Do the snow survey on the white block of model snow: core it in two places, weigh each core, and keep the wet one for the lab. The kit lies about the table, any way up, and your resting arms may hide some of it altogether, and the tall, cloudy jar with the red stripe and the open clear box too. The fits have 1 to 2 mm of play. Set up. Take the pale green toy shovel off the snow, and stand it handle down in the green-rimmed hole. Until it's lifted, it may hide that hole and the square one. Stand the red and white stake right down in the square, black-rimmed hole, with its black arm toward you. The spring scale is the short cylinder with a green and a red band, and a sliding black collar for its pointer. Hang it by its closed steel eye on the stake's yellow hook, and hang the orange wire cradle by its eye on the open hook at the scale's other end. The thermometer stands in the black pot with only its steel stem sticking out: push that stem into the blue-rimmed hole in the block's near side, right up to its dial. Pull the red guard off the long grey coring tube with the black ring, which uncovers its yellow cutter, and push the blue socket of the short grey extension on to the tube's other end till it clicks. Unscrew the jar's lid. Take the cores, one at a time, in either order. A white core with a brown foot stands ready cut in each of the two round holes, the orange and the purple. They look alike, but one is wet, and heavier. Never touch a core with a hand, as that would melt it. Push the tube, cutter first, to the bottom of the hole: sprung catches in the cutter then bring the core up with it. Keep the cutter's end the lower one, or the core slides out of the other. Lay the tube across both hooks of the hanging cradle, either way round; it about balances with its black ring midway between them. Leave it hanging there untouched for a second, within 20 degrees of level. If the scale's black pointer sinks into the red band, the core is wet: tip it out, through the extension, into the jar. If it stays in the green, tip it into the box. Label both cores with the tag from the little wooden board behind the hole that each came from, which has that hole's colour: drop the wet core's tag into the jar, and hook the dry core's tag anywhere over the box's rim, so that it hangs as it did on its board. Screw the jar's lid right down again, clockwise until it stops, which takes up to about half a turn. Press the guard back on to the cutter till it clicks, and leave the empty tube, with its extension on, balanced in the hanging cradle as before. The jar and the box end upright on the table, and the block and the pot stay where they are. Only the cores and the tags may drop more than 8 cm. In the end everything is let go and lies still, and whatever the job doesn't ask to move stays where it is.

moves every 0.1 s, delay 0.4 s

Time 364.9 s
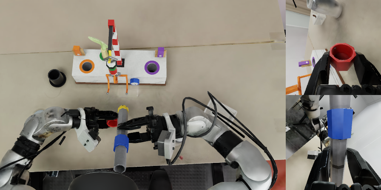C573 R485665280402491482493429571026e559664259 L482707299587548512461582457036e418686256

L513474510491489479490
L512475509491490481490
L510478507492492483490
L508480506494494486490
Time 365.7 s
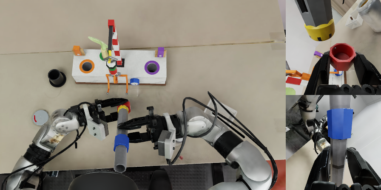C573 R485665280402490482494430571026e559664259 L490695305595514529509575435036e422692252

L503487495499499496490
L503489496499499496490
L502492497
L501494498
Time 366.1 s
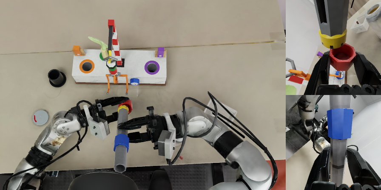C573 R485665280402490482494430571026e559664259 L491692305594510531514573433036e422693251

L501495498
L501496499
L501496499
L501497499
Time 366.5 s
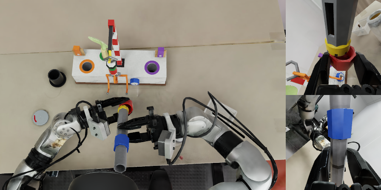C573 R485665280402490482494430571026e559664259 L491690304594509532517571432036e422693250

L501497499
L501497499
L501497499
L501497499
L501497499
L501497499
L501498499
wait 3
L499496500501501499490
